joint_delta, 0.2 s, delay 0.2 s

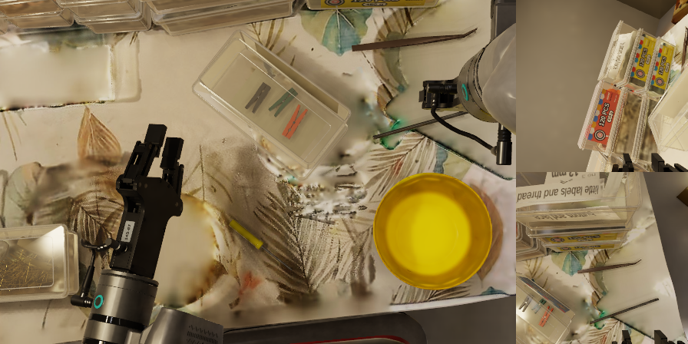R joints 45 102 -94 -112 -134 -127 240, 307 -190 147, 16 -1 -99, -16 -99 -1, 34. L joints 35 -110 145 95 144 -31 -77, 306 106 127, 95 -29 -14, -23 -28 -93, 30. Camera 146 -45 856, 16 8 -98, -11 -99 -10

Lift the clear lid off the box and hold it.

R575519448558588499662489 L467461538360578378536494
